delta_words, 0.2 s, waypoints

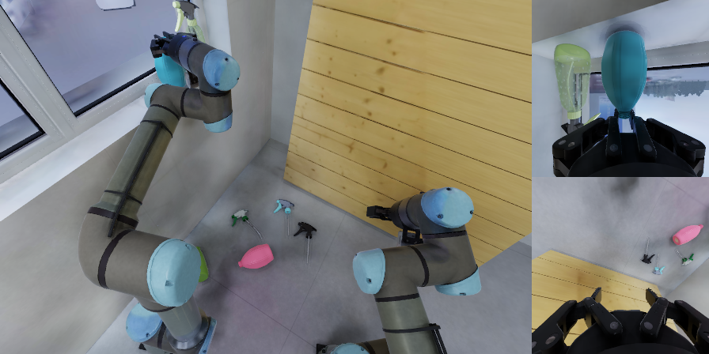R 375 678 404, 8 89 46, -98 -1 19, 88. L -288 322 768, -66 8 75, -75 -1 -66, 24. Camera 1099, 1 77 63, 100 -1 0

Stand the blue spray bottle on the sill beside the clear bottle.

L down 3 tipaway 0 close 24
